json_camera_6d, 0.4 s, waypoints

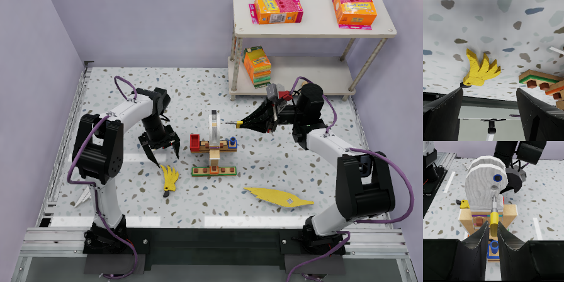R 97 -55 873, -100 3 -1, -3 -87 49, 10. L -152 63 999, 13 67 73, 89 -41 21, 70. Camera 961, 1 -49 -87
{"right": {"position": [0.097, -0.055, 0.873], "rotation": [-0.005, -0.486, -0.874, -0.031, -0.873, 0.486], "gripper": 0.010}, "left": {"position": [-0.152, 0.063, 0.999], "rotation": [-0.440, -0.621, 0.648, 0.888, -0.408, 0.211], "gripper": 0.070}}

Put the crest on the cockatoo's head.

{"right": {"position": [0.097, -0.055, 0.873], "rotation": [-0.005, -0.486, -0.874, -0.031, -0.873, 0.486], "gripper": 0.000}, "left": {"position": [-0.156, 0.078, 1.005], "rotation": [-0.443, -0.607, 0.660, 0.890, -0.385, 0.244], "gripper": 0.071}}
